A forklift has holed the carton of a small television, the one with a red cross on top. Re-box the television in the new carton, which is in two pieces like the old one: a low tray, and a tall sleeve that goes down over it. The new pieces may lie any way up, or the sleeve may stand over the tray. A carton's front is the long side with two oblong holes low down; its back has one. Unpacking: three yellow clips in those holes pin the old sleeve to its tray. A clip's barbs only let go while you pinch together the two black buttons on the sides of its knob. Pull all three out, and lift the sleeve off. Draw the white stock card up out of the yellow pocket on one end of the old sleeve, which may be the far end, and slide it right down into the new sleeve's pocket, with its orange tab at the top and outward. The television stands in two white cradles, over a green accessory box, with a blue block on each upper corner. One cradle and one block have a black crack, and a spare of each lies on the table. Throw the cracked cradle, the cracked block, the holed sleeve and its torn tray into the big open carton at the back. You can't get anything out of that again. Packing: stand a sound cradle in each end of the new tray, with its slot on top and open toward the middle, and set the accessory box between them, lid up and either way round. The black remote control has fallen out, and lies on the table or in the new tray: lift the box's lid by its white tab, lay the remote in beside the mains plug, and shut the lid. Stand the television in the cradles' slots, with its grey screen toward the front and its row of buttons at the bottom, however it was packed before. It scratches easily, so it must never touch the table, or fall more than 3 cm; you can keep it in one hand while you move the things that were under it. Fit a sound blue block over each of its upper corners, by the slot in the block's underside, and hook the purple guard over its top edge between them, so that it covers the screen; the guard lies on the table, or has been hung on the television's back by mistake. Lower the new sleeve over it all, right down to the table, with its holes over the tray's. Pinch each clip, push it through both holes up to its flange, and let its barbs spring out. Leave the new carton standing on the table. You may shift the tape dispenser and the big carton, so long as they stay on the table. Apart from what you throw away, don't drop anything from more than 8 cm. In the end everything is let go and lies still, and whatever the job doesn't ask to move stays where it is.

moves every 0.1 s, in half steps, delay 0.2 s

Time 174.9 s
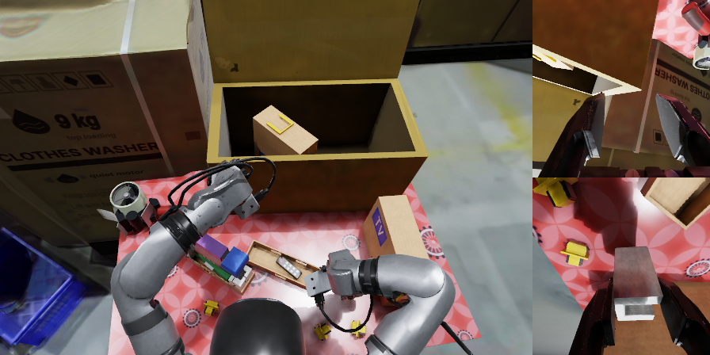C556 R543706304523597502481502598039e558631287 L471655355478572566418523447049e449622289

R465488515500454500490 L497554430462482482500
R463488514500454500490 L495558430460482482500
R463490514502454500490 L493558428460480484500
R465488513502454500490 L493560430460482484500e483500492
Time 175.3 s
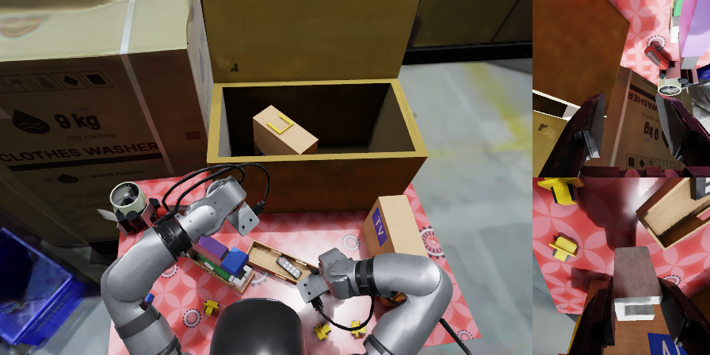C556 R538704306521597508456502590039e556628288 L468664342478586546429518432049e444624288

R465488511502454500490 L493562430462482484500e485500491
R477492508502468500490e500500500 L497546452473488491500
R480496506502472500490e502504502 L498546462477490492500
R479494508502474500490 L499548468479492492500
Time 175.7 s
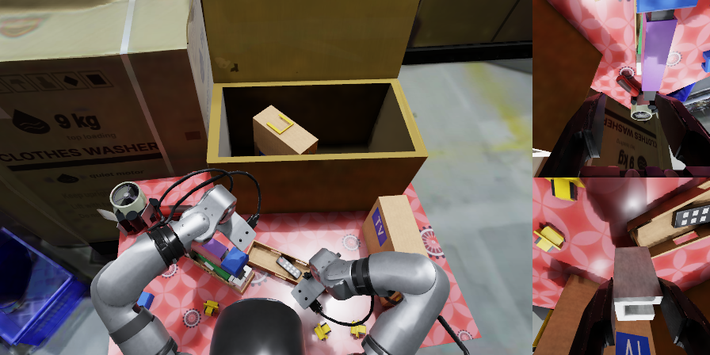C556 R533702307518598513435502576039e554626288 L466673330481595524440508421049e441624286

R477492508502474500490 L497552466477492492500
R481492508502478500490 L497544470481492494500
R487494509504486502490 L502526480489498495500e502496498
R483496510504478500490 L505514489494500497500e508488495
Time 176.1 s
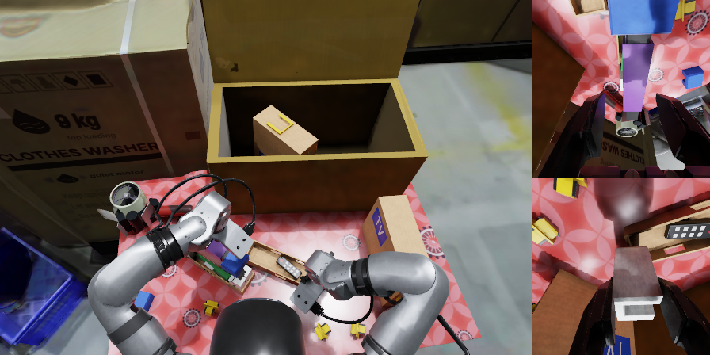C556 R530702308516598515424502564039e554626288 L464681324483598510446499416049e439626286

R477496508502472500490 L507506493
R479496508502472500490 L508508495
R485502508502480500490 L508502497
R489508507502484500490 L510500497
